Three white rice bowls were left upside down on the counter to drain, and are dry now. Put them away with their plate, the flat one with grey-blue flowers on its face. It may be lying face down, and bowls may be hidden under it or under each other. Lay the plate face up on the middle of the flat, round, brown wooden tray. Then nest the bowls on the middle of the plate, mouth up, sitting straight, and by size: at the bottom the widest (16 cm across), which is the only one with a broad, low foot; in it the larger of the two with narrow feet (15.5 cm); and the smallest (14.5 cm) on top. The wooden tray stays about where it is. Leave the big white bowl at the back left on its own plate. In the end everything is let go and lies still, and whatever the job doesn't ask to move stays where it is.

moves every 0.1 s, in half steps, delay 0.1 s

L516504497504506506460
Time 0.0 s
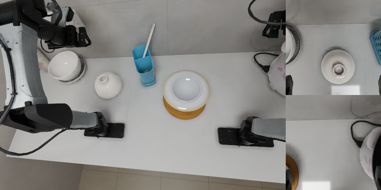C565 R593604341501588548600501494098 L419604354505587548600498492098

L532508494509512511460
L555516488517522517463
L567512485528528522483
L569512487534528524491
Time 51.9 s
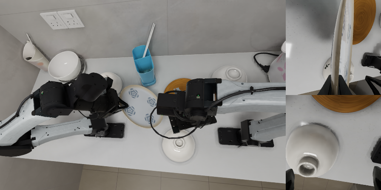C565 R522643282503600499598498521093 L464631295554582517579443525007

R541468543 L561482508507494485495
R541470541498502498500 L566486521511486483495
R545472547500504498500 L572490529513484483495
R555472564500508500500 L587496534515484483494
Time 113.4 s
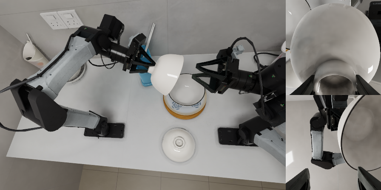C565 R524601311405492530492600501057 L490614325588539471537408490045

R507486508510508505500 L505472490503504488490
R507486508508508505500 L505472490503504488490
R506486506508508505500 L505472490503504488490
R506486506510508505500 L505472490503504488490
R507486508510508505500 L505472490503504488490
R507486508508508505500 L505474490503504488490
R507486508508508505500 L503480492501504490490
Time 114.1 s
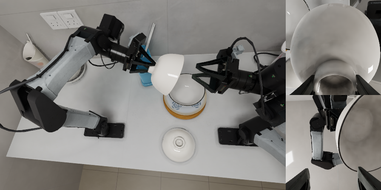C565 R524601311405492530492600501057 L490613325588537471536407489045

R506486506508508505500 L504486496501504492490
R506486506508508505500 L504488496500502494490
R507486508510508505500 L502490498500502494490
R507486508508508505500 L502490498
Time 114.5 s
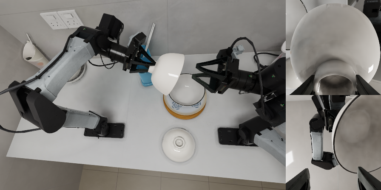C565 R524601311405492530492600501057 L491612324589536471535407489045

R507486508508508505500 L502490496502502494490
R506486506510508505500 L502490496
R506486506510508505500 L502490496
R507486508508508505500 L502490496
R507486508508508505500 L502490496
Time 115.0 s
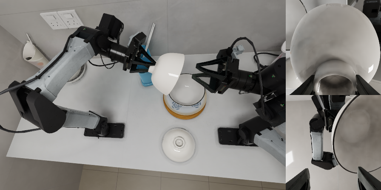C565 R524601311405492530492600501057 L491612324589536471534407489045

R507486508508508505500 L502490496
R506486506508508505500 L502492496
R506486506510508505500 L502494496
R506486506508508505500
R504488506508506505500
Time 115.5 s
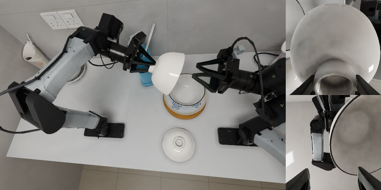C565 R524601311405491531492600502057 L491611324589534471532406488045

R504488506508506503500
R504490504506506504500
R504490504506506504500
R504490506506506504500
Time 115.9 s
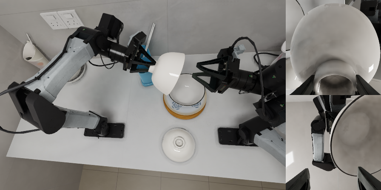C565 R525601311405491531491600502057 L491611324589534471532406488045

R506490506506506504500
R506490504506506504500
R504490504506504504500
R504490502506504504500
R485488513506504504500
R471484520506502502500
R466482526506502502500
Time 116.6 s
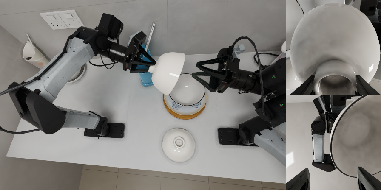C565 R523601312405491531491600501057 L491611324589534471532406488045

R470472528510506503500
R477456522519508507500
R481450515521508509500
R485452515519508509500
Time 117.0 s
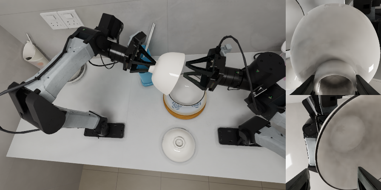C565 R518604315405495530494600497057 L491611324589534471532406488045

R493456511519508509500
R493460511517508507500
R493460509517506507500
R489460511515506507500
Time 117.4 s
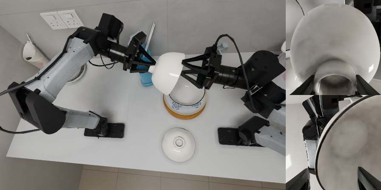C565 R515604316405495530494600497057 L491611324589534471532406488045

R491460509517506507500
R493460509517506507500
R496462506515506507500
R500458504515506509500
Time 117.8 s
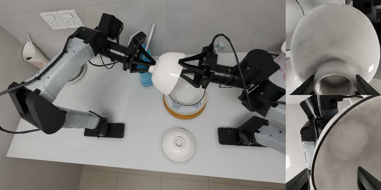C565 R513604317405496531495600497057 L491611324589534471532406488045

R502460504515506509500
R502462504515504509500
R502462504515504507500
R502464502513504507500
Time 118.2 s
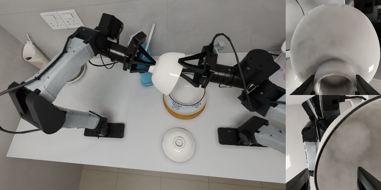C565 R513603318405495531494600498057 L491611324589534471532406488045

R502466502513504507500
R502466502513504507500
R502466502513504507500
R502466502513504507500
R502466502513504507500
R502468502512504505500
